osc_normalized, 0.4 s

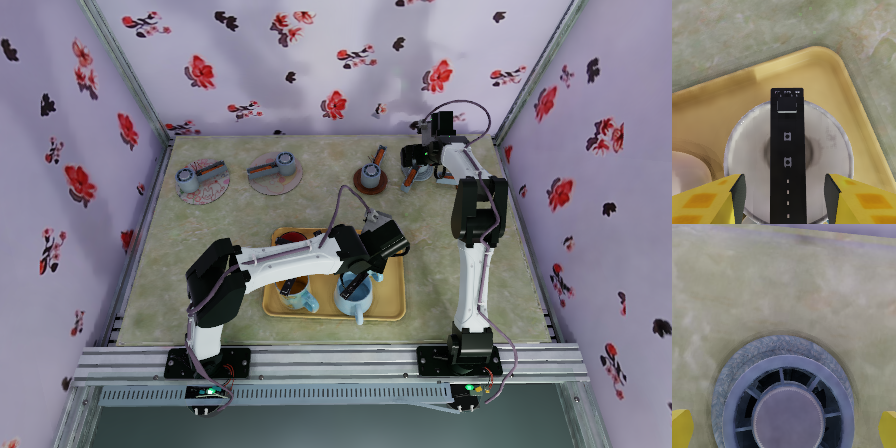R 608 -283 59, 57 8 -82, 13 -99 -1, 93. L 244 -90 138, 53 -20 -82, -37 -93 -2, 41. Camera -168 2 960, 51 -1 -86, -1 -100 1

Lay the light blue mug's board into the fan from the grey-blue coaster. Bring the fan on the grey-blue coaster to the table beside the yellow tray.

[0.016, 0.003, -0.053, 0.000, 0.000, 0.000, -1.00, 0.010, -0.008, -0.069, 0.000, 0.000, 0.000, 0.12]
